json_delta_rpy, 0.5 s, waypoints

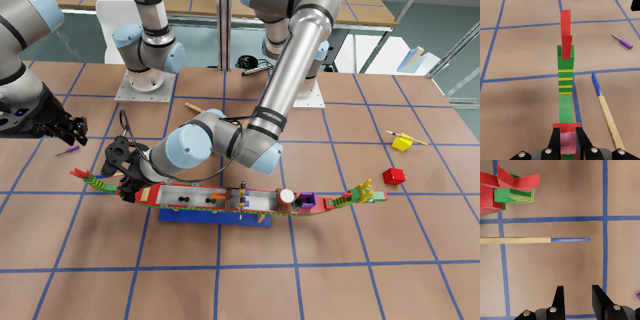R 483 -399 220, 0 0 -100, 1 -100 0, 28. L 592 -267 170, -3 -71 -71, -100 6 -1, 16. Camera 816 17 706, -50 7 -86, 2 100 6

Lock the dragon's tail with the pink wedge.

{"right": {"position": {"x": 0.1, "y": -0.4, "z": -0.4}, "rotation": {"roll": 0.1, "pitch": 0.2, "yaw": -0.3}, "grip": 0.31}, "left": {"position": {"x": -0.1, "y": 0.0, "z": -0.3}, "rotation": {"roll": 0.0, "pitch": 0.0, "yaw": 0.1}, "grip": 0.34}}
